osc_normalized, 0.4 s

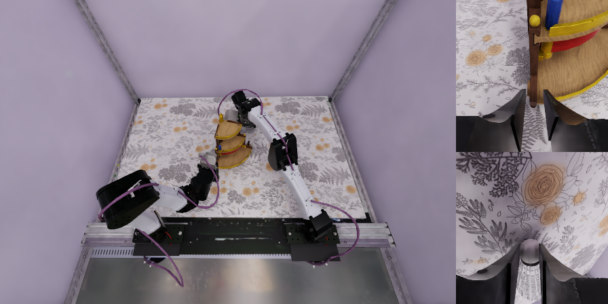R 551 -99 23, 42 -5 -91, 90 -13 42, 22. L 282 89 74, 95 -23 -23, -23 -97 1, 21. Camera -121 10 858, 51 2 -86, 1 -100 -2

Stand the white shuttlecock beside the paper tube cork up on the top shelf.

[0.002, -0.002, 0.000, 0.002, -0.003, 0.000, 0.57, 0.000, 0.000, 0.000, 0.000, 0.000, 0.000, 0.50]
